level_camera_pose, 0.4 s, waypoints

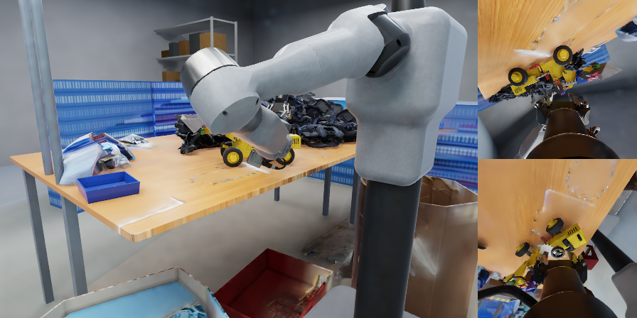R 140 168 1216, -24 87 -44, 87 0 -49, 63. L 50 135 1079, -13 -1 99, -91 -41 -12, 52. Camera 295, 0 23 97, 100 0 0
R535542554476587456587500451063 L513534520487499599409459488052

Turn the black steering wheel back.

R534544553476587456588500452024 L512534520487499599409459488053
